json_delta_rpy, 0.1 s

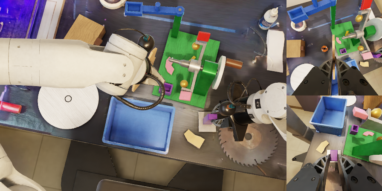R 309 -161 90, -8 50 -86, 98 18 1, 18. L 383 50 192, 29 -13 -95, -34 -94 3, 6. Camera 107 1 1068, 23 4 -97, 18 -98 0

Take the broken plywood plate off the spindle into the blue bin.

{"right": {"position": {"x": 0.1, "y": 0.0, "z": -1.4}, "grip": 0.00}, "left": {"position": {"x": -8.9, "y": 3.8, "z": 2.8}, "rotation": {"roll": 0.2, "pitch": 1.0, "yaw": -3.2}, "grip": 0.00}}
